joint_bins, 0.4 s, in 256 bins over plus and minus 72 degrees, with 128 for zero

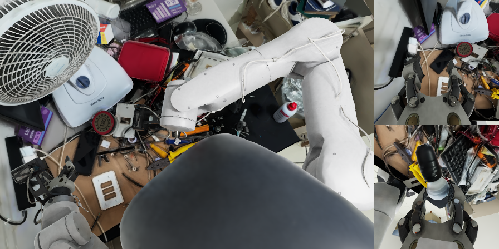R joints 4 -51 -3 -117 -11 35 87, 342 -112 188, 12 -1 -99, 69 -72 9, 53. L joints 88 -85 -94 -126 77 -6 -65, 459 242 195, 80 -13 -59, -14 -99 3, 60. Camera 166 -6 1009, 18 -15 -97, -63 -78 0

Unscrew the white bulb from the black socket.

134 118 125 140 142 131 127 75 128 128 128 128 128 128 128 126
